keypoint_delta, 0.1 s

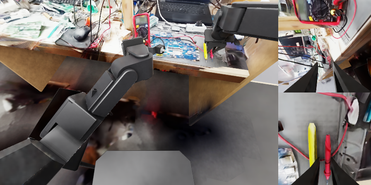R 330 393 455, 16 98 12, 98 -14 -18, 19. L -40 319 392, -30 35 89, 10 94 -33, 26. Base. Camera 411, 0 86 51, 100 0 0

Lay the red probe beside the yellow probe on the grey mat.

R500500500 L500500500500504498499496502 B500500500
